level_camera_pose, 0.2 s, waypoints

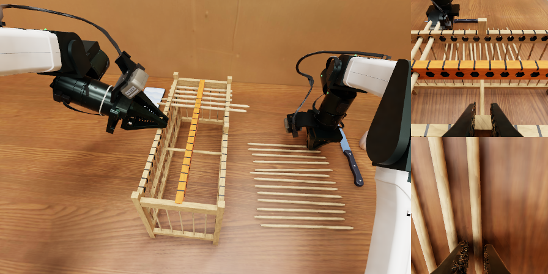R 313 510 418, 0 100 0, 6 0 100, 14. L -86 336 335, 91 41 -10, -11 0 -99, 12. Camera 523, 1 75 66, 100 -2 0
R578627354500600500506500600014 L478584334591541490489500401012

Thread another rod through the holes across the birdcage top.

R578628354500600500506500600000 L478586334590542489489498401000
